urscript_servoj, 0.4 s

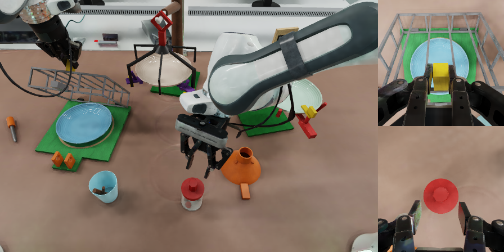R joints 24 7 34 -131 29 132 -111, 200 -43 156, -37 20 -91, 50 87 -1, 48. L joints -29 -6 8 -131 2 137 -10, 522 349 258, 19 -5 -98, -18 -98 2, 21. Camera -134 6 728, 65 -4 -76, -2 -100 3
servoj([0.4120, 0.1179, 0.5950, -2.2821, 0.5016, 2.2998, -1.9378]) # right
rq_move(111) # right
servoj([-0.5058, -0.1065, 0.1470, -2.2816, 0.0363, 2.3994, -0.1791]) # left
rq_move(192) # left

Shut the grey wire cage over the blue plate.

rq_move(112) # right
servoj([-0.5001, -0.2321, 0.1170, -2.4787, 0.0970, 2.4607, -0.2655]) # left
rq_move(255) # left
